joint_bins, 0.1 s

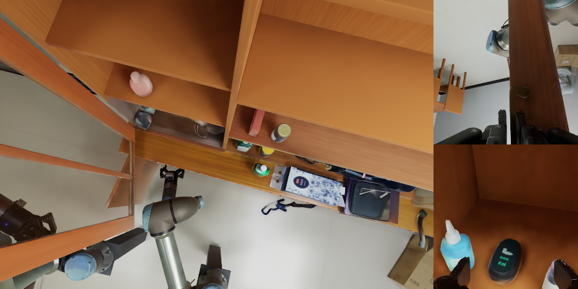R joints 117 -13 102 -234 -101 190, 574 81 206, 80 18 -57, 21 -98 -2, 86. L joints 85 -100 57 -14 -141 132, 197 212 1063, -42 -74 -53, 87 -50 0, 12. Camera 444 -223 1919, 18 4 -98, 22 -98 0

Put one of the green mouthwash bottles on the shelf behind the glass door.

124 120 142 121 126 129 251 128 128 128 128 128 128 34
